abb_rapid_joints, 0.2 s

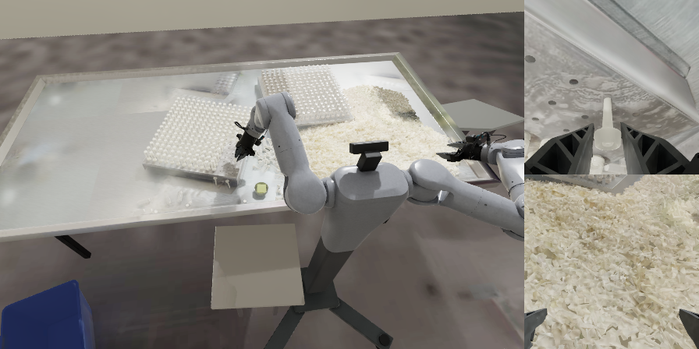R joints -5 40 -3 -98 60 10 62, 255 -508 202, 71 38 -59, 48 -88 1, 82. L joints 147 78 -92 -79 -64 38 -55, 412 395 90, -21 55 -81, -93 -36 0, 17. Camera -447 395 1103, 59 -9 -80, -13 -99 1
T_ROB_R: MoveAbsJ [-5.0,40.0,-3.3,-97.5,60.5,9.8,62.4], vmax, fine, tool0;
T_ROB_R: g_MoveTo 82.1;
T_ROB_L: MoveAbsJ [147.5,78.5,-91.7,-79.2,-64.1,38.1,-55.4], vmax, fine, tool0;
T_ROB_L: g_MoveTo 16.9;

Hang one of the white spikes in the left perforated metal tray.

T_ROB_L: MoveAbsJ [148.7,78.2,-92.0,-78.7,-64.4,38.3,-54.6], vmax, fine, tool0;
T_ROB_L: g_MoveTo 2.6;
